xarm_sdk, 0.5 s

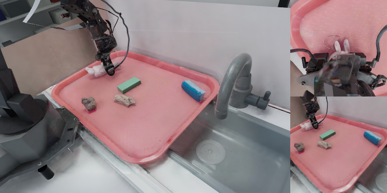R 270 123 26, 1 2 -100, -42 -91 -2, 37. Camera 4 -359 316, 49 60 -64, 68 -72 -16
arm.set_servo_cartesian([270.1, 123.1, 25.7, -178.9, -0.2, -24.7])
arm.set_gripper_position(699)

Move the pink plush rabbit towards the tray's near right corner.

arm.set_servo_cartesian([265.6, 120.7, 54.5, -179.3, -0.1, -24.7])
arm.set_gripper_position(0)
